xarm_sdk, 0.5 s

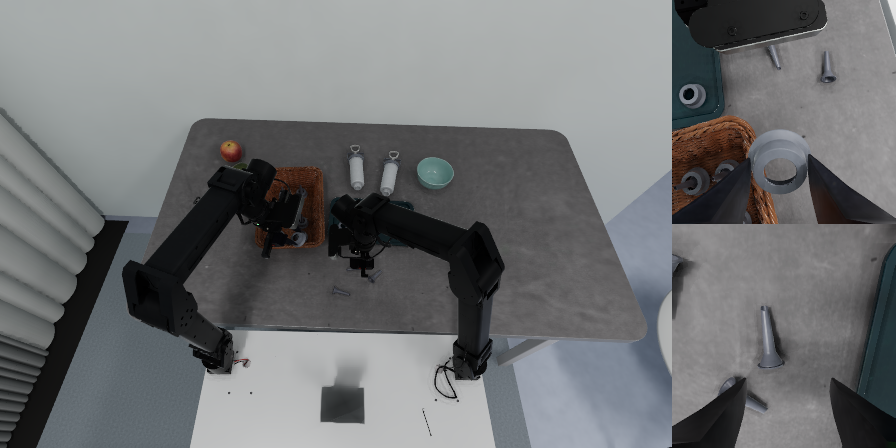R 273 -43 77, 11 2 -99, 99 1 11, 48. L 259 127 193, 3 -51 -86, -97 19 -15, 31. Camera -185 22 953, 54 0 -84, 2 -100 1
right.set_servo_cartesian([273.3, -42.7, 77.3, 173.4, -1.2, 90.7])
right.set_gripper_position(462)
left.set_servo_cartesian([259.5, 126.9, 192.9, -170.4, -29.1, -105.8])
left.set_gripper_position(303)

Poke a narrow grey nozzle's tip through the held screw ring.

right.set_servo_cartesian([266.7, -52.0, 69.0, 180.3, 10.2, 95.5])
right.set_gripper_position(466)
left.set_servo_cartesian([258.8, 127.7, 192.8, -170.3, -28.9, -106.0])
left.set_gripper_position(0)
